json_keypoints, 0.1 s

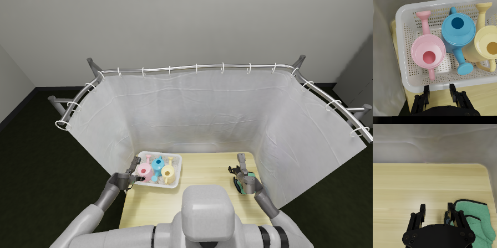R 449 -234 191, 74 6 -67, 8 -100 0, 45. L 381 396 190, 48 -8 -87, -17 -99 0, 41. Camera -95 60 1265, 66 2 -75, 1 -100 -2
{"right": {"points": [360.3, -241.4, 271.1, 446.3, -201.6, 190.7, 451.6, -266.2, 190.5]}, "left": {"points": [323.3, 406.2, 294.5, 375.6, 366.5, 189.6, 385.8, 426.5, 189.6]}}

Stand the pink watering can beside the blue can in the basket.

{"done": true}
